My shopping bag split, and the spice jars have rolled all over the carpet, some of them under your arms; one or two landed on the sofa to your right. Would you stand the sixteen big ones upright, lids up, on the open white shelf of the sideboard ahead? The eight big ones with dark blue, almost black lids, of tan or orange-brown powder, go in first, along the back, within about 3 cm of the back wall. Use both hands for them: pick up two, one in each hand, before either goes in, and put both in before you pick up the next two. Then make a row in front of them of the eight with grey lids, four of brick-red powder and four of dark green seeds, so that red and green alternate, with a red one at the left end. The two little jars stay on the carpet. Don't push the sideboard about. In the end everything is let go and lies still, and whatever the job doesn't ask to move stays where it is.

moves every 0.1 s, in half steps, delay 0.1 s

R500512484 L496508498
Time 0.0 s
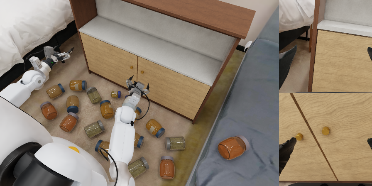C552 R511710442528515595589534469101e484689279 L396686486544496590589486456101e327686335

R502522468497500502500 L491518496
R503540450486500504500 L483532494496500505500
R504544440480500505500 L477540493494498506500
R501544434472500507500e524488451 L476542491493498511500
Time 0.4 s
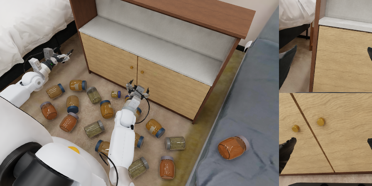C552 R510716434527523593588534466101e485689274 L394691485544498590589487457101e325685334

R499544436464498510500e527486459 L476546491489500513500
R495534440464496505500 L476542491487500517500
R496530442464496503500 L476538491486500520500
R492530447464492498500 L478536490485500521500
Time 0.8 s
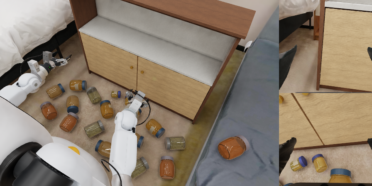C552 R509725422523550584587529459101e489687268 L389700483543512590590493458101e321683333

R493524453465488493500 L475536489485502521500
R494520462470484488500e559470502 L476534491486502520500
R494516466470480485500e574462507 L476538491486502520500
R500516465471478482500 L478538490486502520500
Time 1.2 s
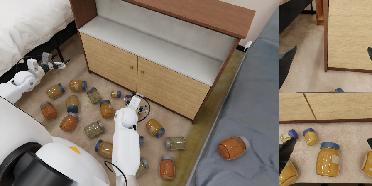C552 R505732412518568571592513464101e498682268 L384708481541528587590501457101e316680334

R499512468472478484500 L478538490485504521500
R492518467471476487500e602426530 L478538490485504521500
R496514470472474484500 L479538492485504521500
R513508471473474481500 L479540489483504519500
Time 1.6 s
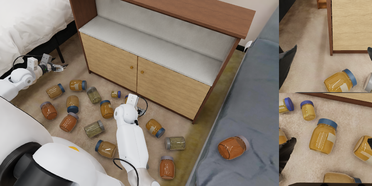C552 R500738405512581558598500479101e513671274 L380717479537544582589509455101e311676337

R510506473474474483500 L479538492485506518500
R511506475475472485500 L479536492485506518500
R508504479476472487500e569376585 L477540493485506521500
R508502482477472488500 L480538493483506519500e469464542
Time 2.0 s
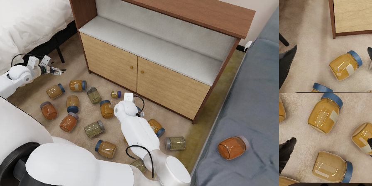C552 R496744396507591541600492499101e529650287 L375725476533558574585516450101e306671342

R505498485477470488500 L477538493483506519500e467458546
R497500488477470493500e519382605 L477538493485508521500
R492500491477470493500 L477540493483508519500
R493498497480468493500 L477540493484508516500
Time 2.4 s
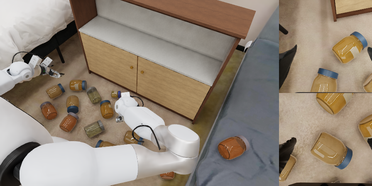C552 R493748389503597524597492522101e534629305 L371734474528571564580520443101e302664350

R483504491477466497500e471404608 L475538494484508516500e479454554
R483508487477468497500e460410608 L474540492482508517500e479446562
R482504492480468498500 L473540493482510520500
R476506491479466501500 L475540494482508517500
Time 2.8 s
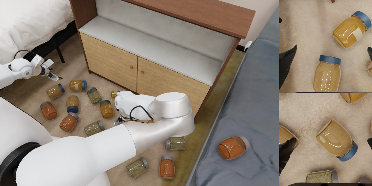C552 R487751384498600507590499544101e528614324 L366742472523582553574521436101e299656360

R475512485477468504500e439456585 L476538495484508516500
R475512485477468504500e434464581 L475538494482510517500e496434575
R475510489479466503500 L472538496482510517500e504432577
R468512489481466507500 L472532500486508515500
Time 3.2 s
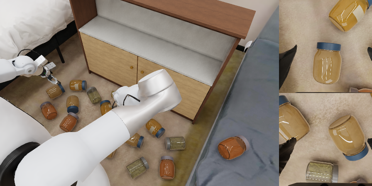C552 R480754379492599488577513562101e517608339 L362750470517590540568519429101e299648371

R466516485480468510500 L476530498487508513500
R461518481481468511500e432504557 L483524499489506509500
R458518481484466512500e435508551 L482518501493504509500
R458518481490464511500 L487514501496502505500
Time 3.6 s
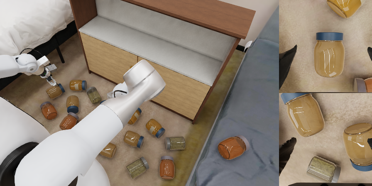C552 R472757374488595473559529576101e507609348 L359756469512594533563518424101e301643379

R452518482494464513500 L490512499
R452516478496472509500 L491512501499500503500
R459514482501480506500e496522500 L493512497
R474508488500488504500e511520491 L498508497498502501500e503484517
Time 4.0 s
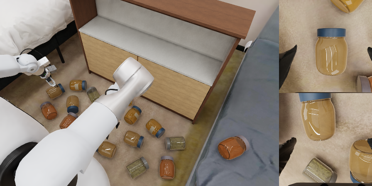C552 R464760371489594469539533586101e500612352 L357758468511594531562518424101e302642381

R478506487499496503500 L495508499e504480519
R484506493501496502500 L488506503499502503500
R480504491499494503500 L489508502
R480504491e508516493 L493510500
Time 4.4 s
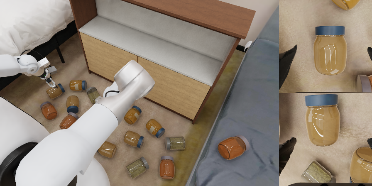C552 R460761369488594468536534587101e501615351 L356760468510595530561518423101e303640383

R485504495e513518490 L496508500
R486504492499500503500 L496508498498500501500e505488513
R489504493 L493508497e505486516
R489504493 L492504502
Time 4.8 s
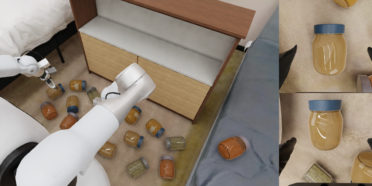C552 R458761369488594468534534588101e502617351 L356761467511595529561517423101e303639384

R487504494501498502500 L492506502
R484504493 L493508500
R485502495 L495508499
R491502496e506512494 L496506498e503490510
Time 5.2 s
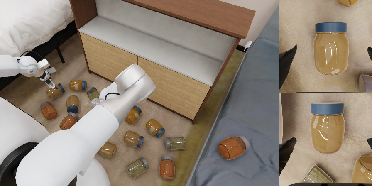C552 R455762368488594469533534588101e502617350 L355762468510595530562517423101e303639385

R496502498e506512494 Le503490510
R498502497 L497498502
L498496504
hold
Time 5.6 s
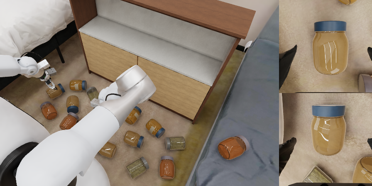C552 R455762368487594469533534588101e503618350 L355763467510595529561517423101e304638386

hold
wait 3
R502514492 L491510501492500502500
R504530484 L482518501484498505500
R505546474 L478528506476494510500
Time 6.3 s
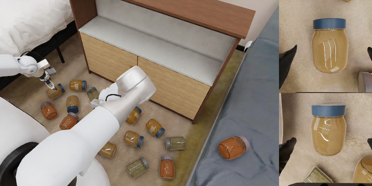C552 R455764366487594469533534588101e503621350 L353765466508597523561513422101e307638389

R507552468497498499500 L479534508469494511500
R506546471 L488534512471494510500
R501538478e505540485 L482528517475496513500
R500534484e507538484 L486528515487500510500
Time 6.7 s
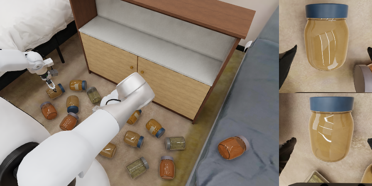C552 R457773362489594468532534588101e502627348 L351772465502600501564499423101e319639398

R499534482 L488530514499500505500
R501534483 L490536499
R502534485 L491538493
R501534483 L494538494e530518508
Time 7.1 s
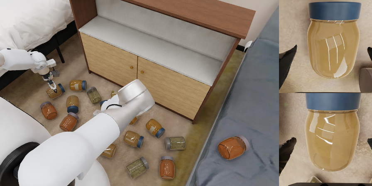C552 R457780359488594468533535588101e503633346 L349778467500600500564500423101e328642402

R502534485 L496538493e535518507
R497530488e501532486 L493532500
R492526491e501532486 L498528504
R492514491501502502465 L497518499498500501465
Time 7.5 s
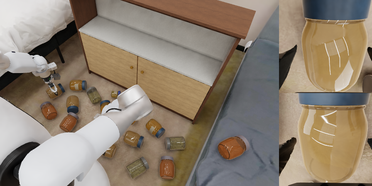C552 R457785357488594468532534588101e502638344 L349785467500600500564500423101e332645403

R502506492500500500465 L494508494498500501465
R505496497500500500473 L493498497501500502473
R502492499500500500481 L496496498501500502481
R502482503500500500480 L499484498500500500481
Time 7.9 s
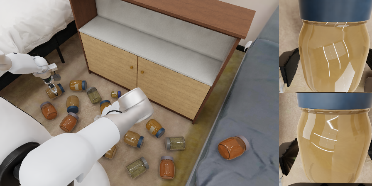C552 R457786355488594468533534588087e503638343 L348785465499600500564500423086e333645403

R502472508500500500480 L501474502499500498481
R503446512 L501448506e471450510
R503424512e535446496 L502428508502500499490e458432508
R505418520505502497490e539440491 L503422510506500499490
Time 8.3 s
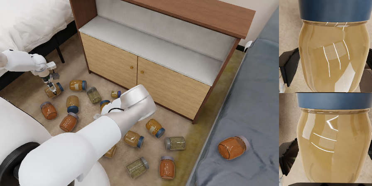C552 R457777356488594467533535588087e507633343 L348777465499600499564500423086e327639403

R509424523507506496490 L510428508508498498490
R509432523510508497490 L518436508507498496490
R513438525511508496490 L525440511509498495490
R513442525510508494490e514436501 L526444517510496494490e474456495
